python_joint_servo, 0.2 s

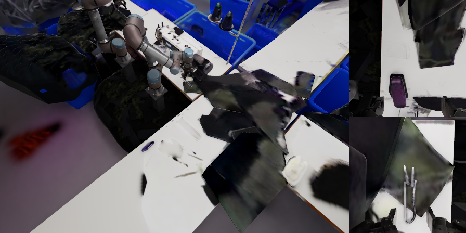R joints 43 -105 145 -130 -91 -139, 292 -396 74, -1 -1 -100, -100 -4 1, 50. L joints 137 -81 94 -80 -117 133, 301 610 257, 10 -57 -82, 98 17 -1, 87. Camera -502 -1123 1360, 30 34 -89, 74 -67 -1
right.servo_j([0.759, -1.839, 2.535, -2.272, -1.589, -2.419])
right.gripper.move(0.050)
left.servo_j([2.387, -1.412, 1.633, -1.398, -2.044, 2.316])
left.gripper.move(0.087)

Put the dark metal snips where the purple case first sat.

right.servo_j([0.732, -1.783, 2.527, -2.317, -1.580, -2.463])
left.gripper.move(0.088)
